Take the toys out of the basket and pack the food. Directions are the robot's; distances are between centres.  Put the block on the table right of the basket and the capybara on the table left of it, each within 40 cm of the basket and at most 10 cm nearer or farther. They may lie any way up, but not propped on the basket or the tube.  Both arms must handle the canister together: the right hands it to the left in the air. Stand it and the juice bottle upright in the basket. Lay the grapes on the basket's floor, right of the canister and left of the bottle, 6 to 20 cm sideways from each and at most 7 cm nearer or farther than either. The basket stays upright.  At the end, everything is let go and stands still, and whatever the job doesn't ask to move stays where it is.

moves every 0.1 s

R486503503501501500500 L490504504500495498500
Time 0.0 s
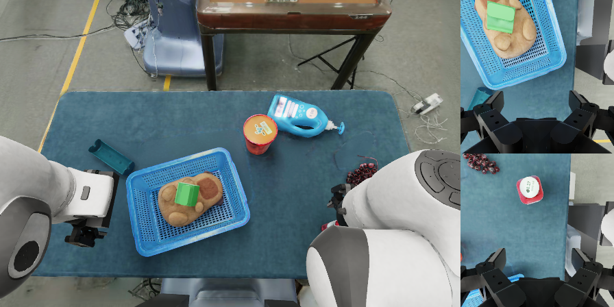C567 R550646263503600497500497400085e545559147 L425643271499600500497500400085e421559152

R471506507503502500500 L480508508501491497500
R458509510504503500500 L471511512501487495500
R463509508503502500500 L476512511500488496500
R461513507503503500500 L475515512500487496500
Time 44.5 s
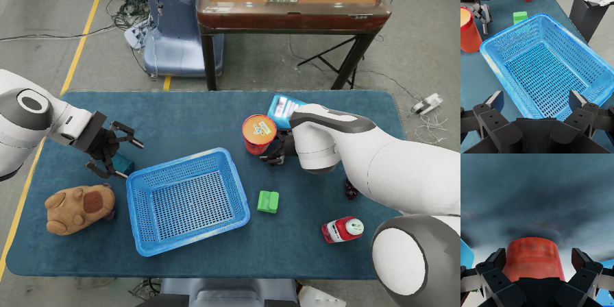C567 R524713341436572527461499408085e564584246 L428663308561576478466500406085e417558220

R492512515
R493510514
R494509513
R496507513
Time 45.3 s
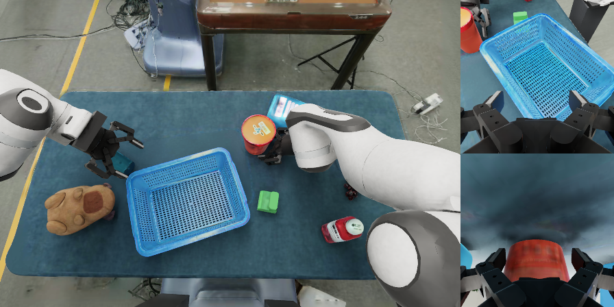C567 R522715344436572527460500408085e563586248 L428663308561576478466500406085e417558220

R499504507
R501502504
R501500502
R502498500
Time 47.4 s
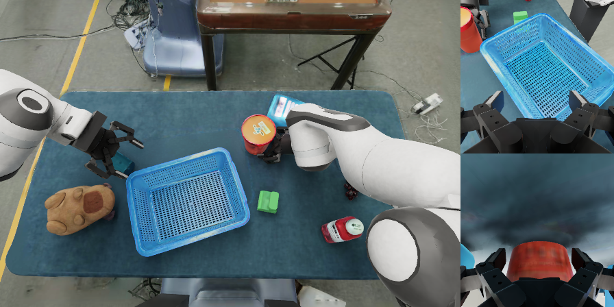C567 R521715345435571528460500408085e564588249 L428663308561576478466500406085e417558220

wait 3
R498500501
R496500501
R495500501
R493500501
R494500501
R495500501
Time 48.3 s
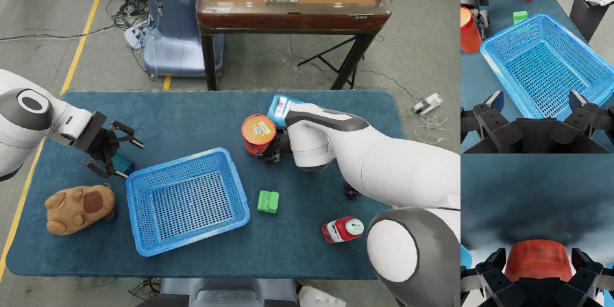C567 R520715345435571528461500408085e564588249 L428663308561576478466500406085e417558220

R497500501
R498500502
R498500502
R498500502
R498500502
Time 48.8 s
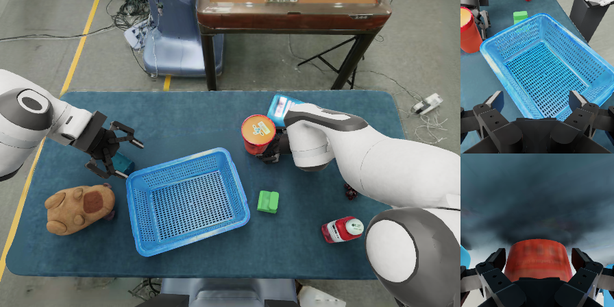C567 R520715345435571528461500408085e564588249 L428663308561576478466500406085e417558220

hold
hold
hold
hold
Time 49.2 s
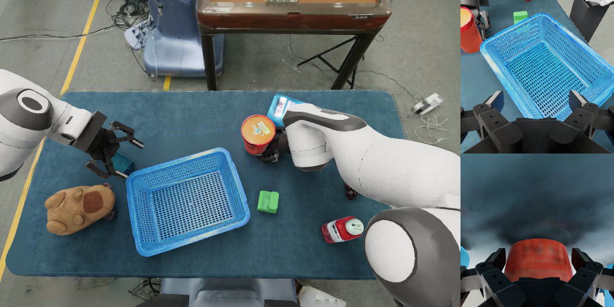C567 R520715345435571528460500408085e564588249 L428663308561576478466500406085e417558220

hold
hold
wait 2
R501500501501500501460
R501500501501500501460
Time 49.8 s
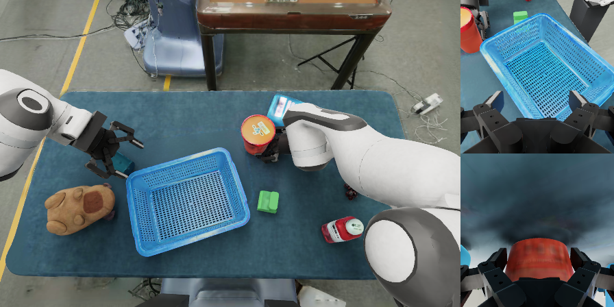C567 R520715345435571528460500408080e564588249 L428663308561576478466500406085e417558220

R501501500501500500460
R500502500501500500460
R500502500501500500460
R500502499501499500460
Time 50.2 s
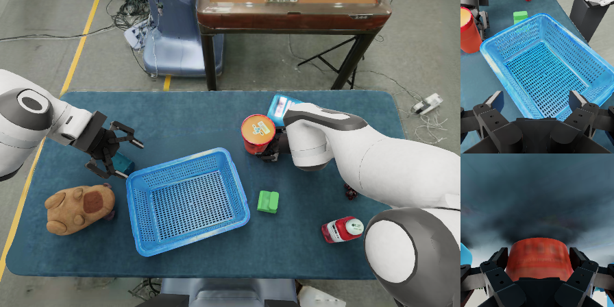C567 R520715346436571529459500409079e564588249 L428663308561576478466500406085e417558220

hold
hold
hold
R500502499
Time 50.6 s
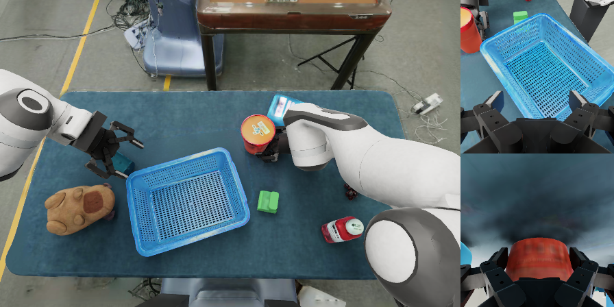C567 R520715346436571529460501408079e564588249 L428663308561576478466500406085e417558220

R500496499
R500490499
R500479499
R500468499
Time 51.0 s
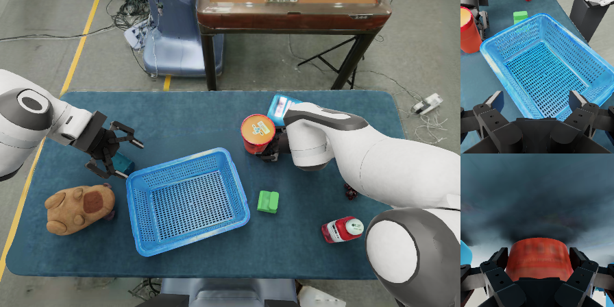C567 R520714346435571529460501408079e564587248 L428663308561576478466500406085e417558220

R501454498
R501444496
R500449493
R501448490496500500490
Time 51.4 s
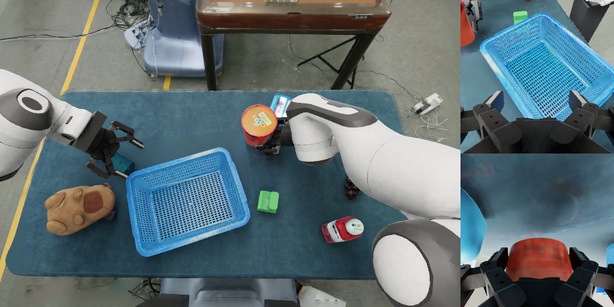C567 R519702348435569531459503409079e562581244 L428663308561576478466500406085e417558220

R501449487496499500490
R501457487496499500490
R500462483496499499490 L514502504
R497467480496499499490 L528504508
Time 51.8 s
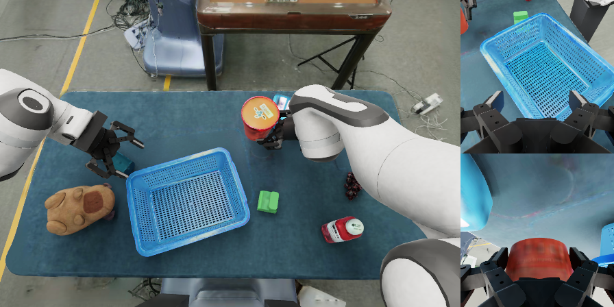C567 R519691348435569532459503409078e560575239 L429663309561576478466500406085e418558221

R494470477495499499490 L541507511
R495477479495499499490 L535506509
R490481474496498499490 L536508510
R485485468496498499490 L536509511
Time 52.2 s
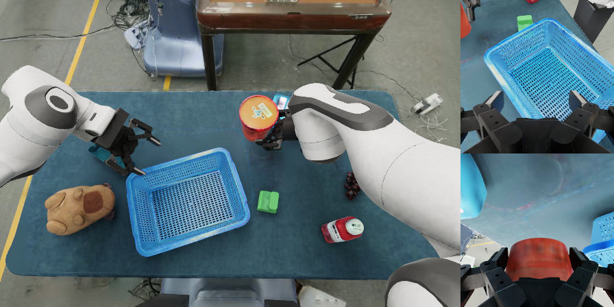C567 R517686344435569530460503408078e558571234 L440664311560577478466500406085e420558221

R480487463496498499490 L540510513
R475487458497498499490 L545510513
R472487455 L548511513
R476488458 L542509512
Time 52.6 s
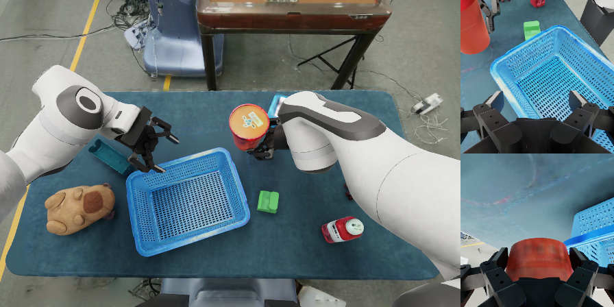C567 R509685335433569527463500407078e556567230 L454667313560577478466500406085e423559223

R476489457499499498490 L539508511
R476490457 L536507511
R479490461 L530505510
R479490462500499497490 L526504510
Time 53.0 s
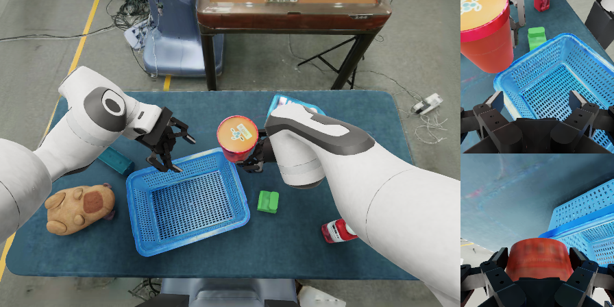C567 R499684323433569525464499407078e551562224 L465669314560577478466500406085e426559224

R481490465 L521503509
R484491468500499498490 L517502509
R487491472 L514502509
R492492480 L510502509
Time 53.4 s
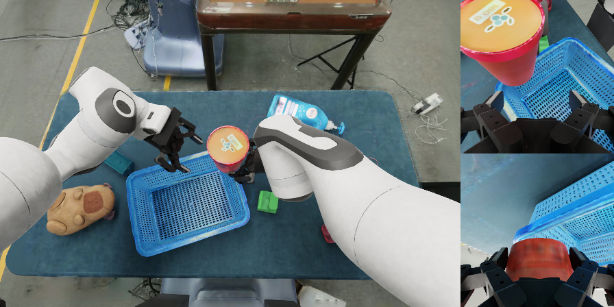C567 R494683316432570524466499406078e549560220 L469669314560577478466500406085e427559225

R494492484 L507502509
R495492486501500498490 L504501509
R495493487 L503501509
R495493487 L503501508
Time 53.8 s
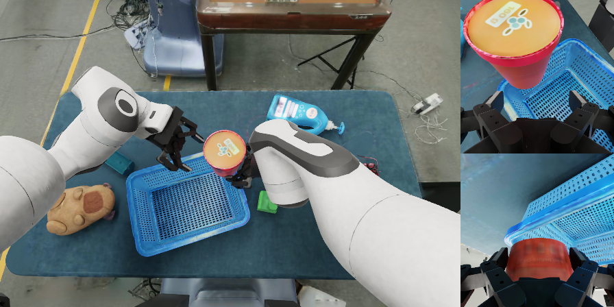C567 R492683313433570524466499406078e547559218 L470669315560577479466500406085e427560225

R495493488 L502501506
R495493488 L501501503
R495492488
R497492490 L500499499
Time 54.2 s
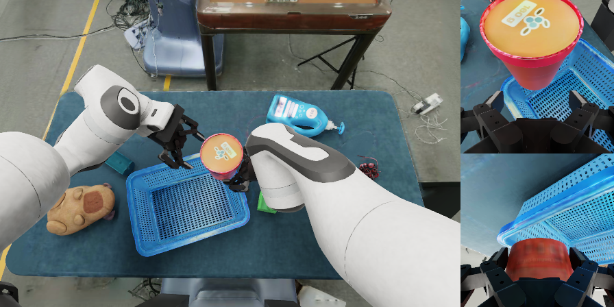C567 R490683311433570524466499406078e546558217 L470670317561577479467500406085e427561227

R498493493 L500498498
R500493495 L499497497
R501493497 L499498497
R501493497 L499498497
R501493497 L499498497
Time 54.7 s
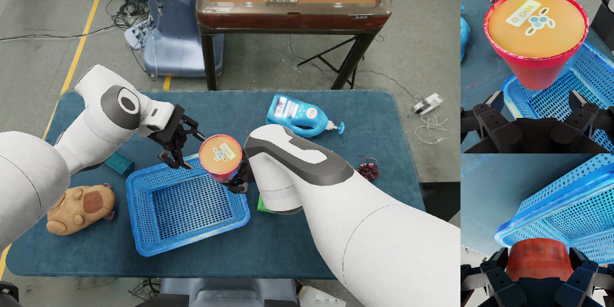C567 R490682310433570524466500406078e546558215 L470670317561577479467500406085e427561227

R501494497 L499498497
R501495497 L499498497
R501497498 L499498498
L499498498
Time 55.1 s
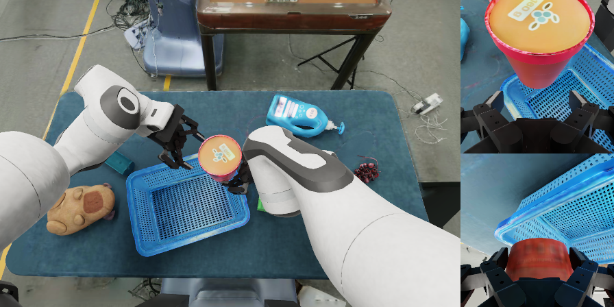C567 R490681309434571525466501406078e545557213 L470670317561576478466500406085e427561227

L499498499
L500498499
R499502501
R499501501
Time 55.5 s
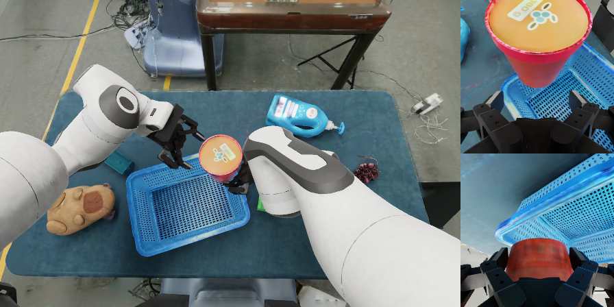C567 R491681309434571525465501406078e544557213 L470669317561576478466500406085e427561227

R499501501
R499501501
R499501501
R499501501
R499501501
R499501501
R499501501
R499501501
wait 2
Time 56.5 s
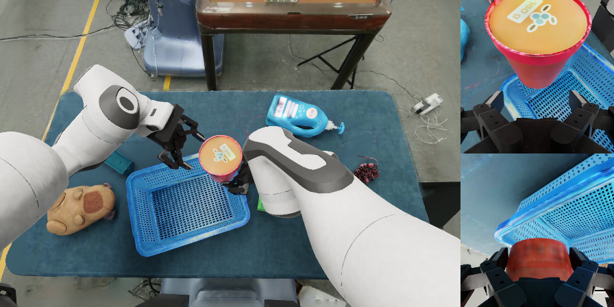C567 R490681309434571525465500406078e545557213 L470669316561576478466500406085e427561227

R499500502
R499499502
R499499502
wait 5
L508507496
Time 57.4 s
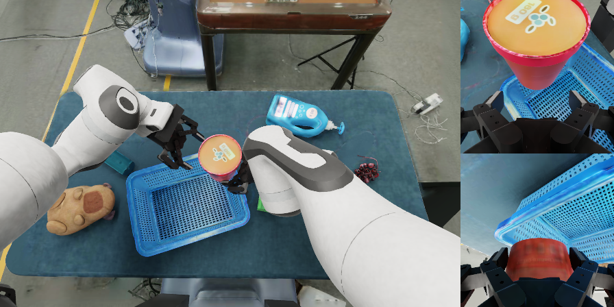C567 R490681309434571524466500406078e545557213 L470669316561576478466500406085e427560227

L517514493
L523521491
L525524493
L520521497
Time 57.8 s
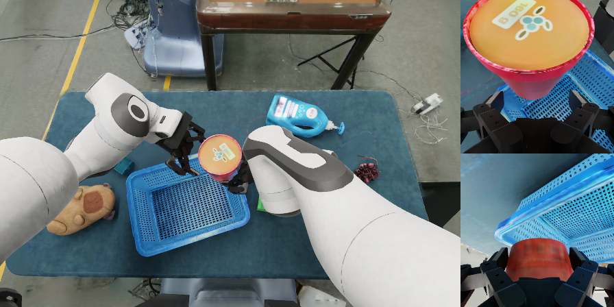C567 R490681309434571524466500406078e545557213 L476673312561576477465499406085e428561226

L516520500
L513520503
L512520504
L512520504
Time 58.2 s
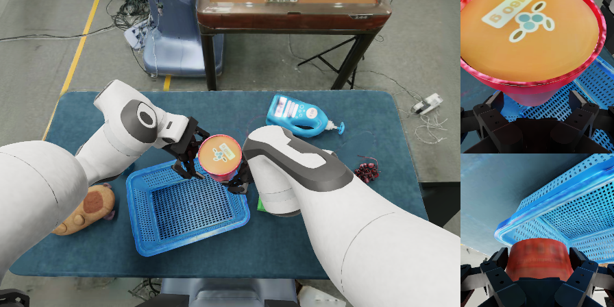C567 R490681309434571524466500406078e545557214 L478676311561576478466499406085e429561227

L513519503
L513518502
L512516502
L512516501
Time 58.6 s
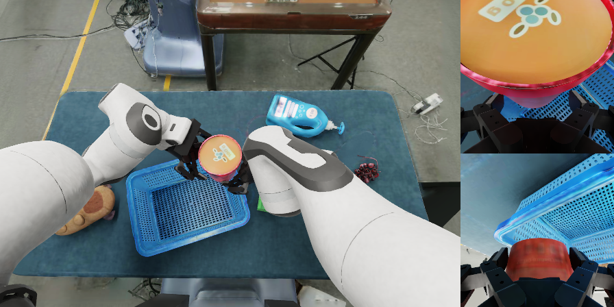C567 R490681309434571524466500406078e545557214 L480678311561576478467500406085e430561228

L513516500
L512516500
L510514500
L508513500
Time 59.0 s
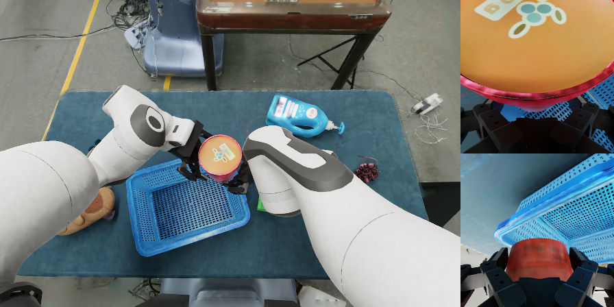C567 R490681309434571524466500406078e545557214 L481680311561576478467500406085e430562229

L507511501
L507511501
L507511501
L506510501
L504507501
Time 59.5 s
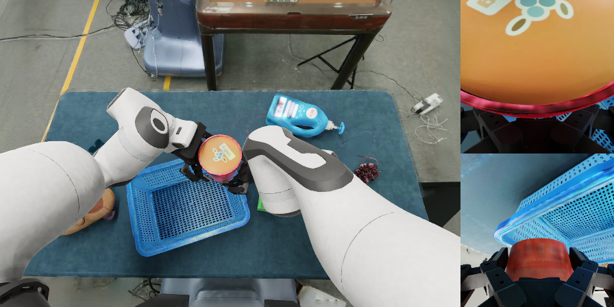C567 R490681309434571524466500406078e545557214 L483682311561576479467500406085e431563230

L501504501
L499500501500500500460
L498499501500500500460
L498499501500500500460
